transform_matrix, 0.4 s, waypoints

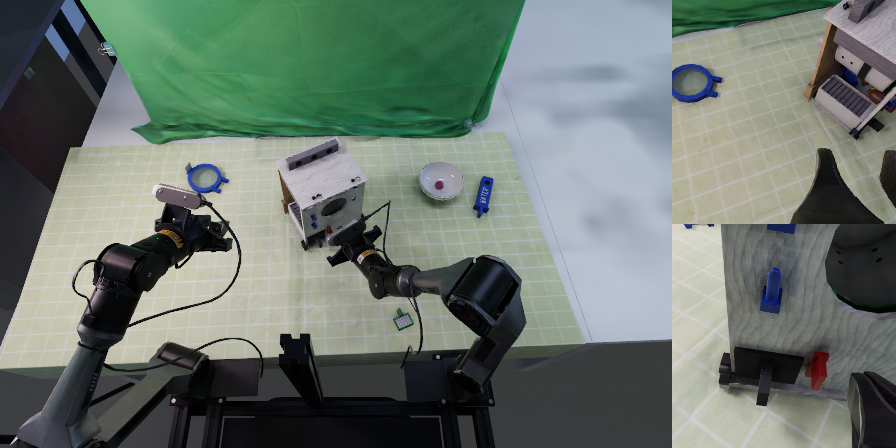R 323 -25 81, 78 41 -47, 54 -83 17, 0. L 226 222 288, 69 -25 -68, -31 -95 4, 32. Camera -136 -10 934, 49 0 -87, 1 -100 0
right matrix: 0.317 0.535 0.783 0.323 0.383 -0.827 0.411 -0.025 0.868 0.170 -0.467 0.081; gripper: 0.000
left matrix: 0.654 -0.314 0.689 0.226 -0.189 -0.949 -0.253 0.222 0.733 0.036 -0.679 0.288; gripper: 0.032

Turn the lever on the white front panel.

right matrix: 0.310 0.541 0.782 0.323 0.385 -0.823 0.417 -0.021 0.869 0.172 -0.464 0.078
left matrix: 0.654 -0.314 0.689 0.226 -0.190 -0.949 -0.252 0.222 0.733 0.034 -0.680 0.288
